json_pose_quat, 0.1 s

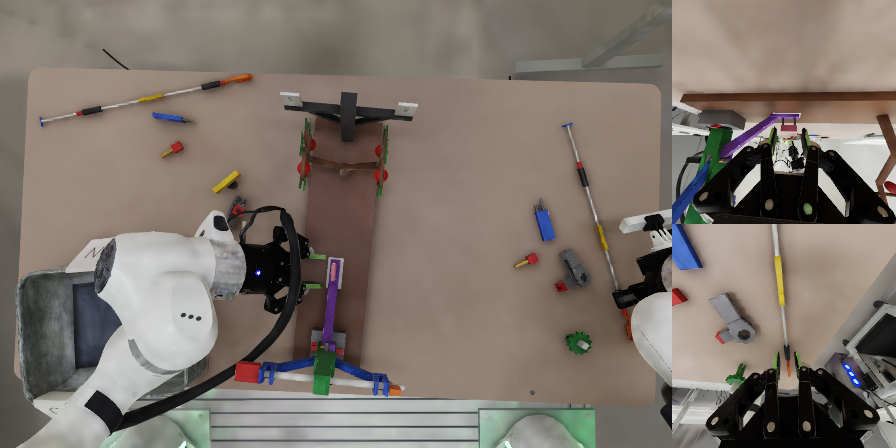R 339 -507 36, -27 -5 -96, 27 -96 -2, 29. L 393 44 66, -8 -69 -72, 99 -14 3, 44. Camera 455 -8 852, 2 2 -100, -1 -100 -2
{"right": {"position": [0.339, -0.507, 0.036], "rotation": [0.008, 0.981, 0.135, -0.137], "gripper": 0.029}, "left": {"position": [0.393, 0.044, 0.066], "rotation": [0.256, 0.701, 0.606, -0.275], "gripper": 0.044}}

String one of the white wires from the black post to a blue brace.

{"right": {"position": [0.334, -0.508, 0.020], "rotation": [0.007, 0.982, 0.135, -0.135]}}
